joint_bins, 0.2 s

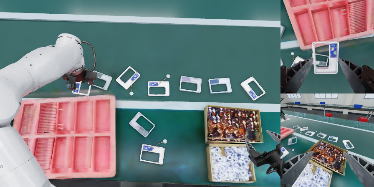R joints 6 50 -32 -120 51 6 34, 259 -397 196, 77 31 -55, 38 -92 1, 82. L joints -22 -58 59 -78 29 -50 -20, 472 250 127, -1 -1 -100, 12 99 -1, 67. Camera 100 6 1084, 32 1 -95, 3 -100 0

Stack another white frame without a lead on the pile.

128 128 128 128 128 128 128 253 128 128 128 128 128 128 129 174
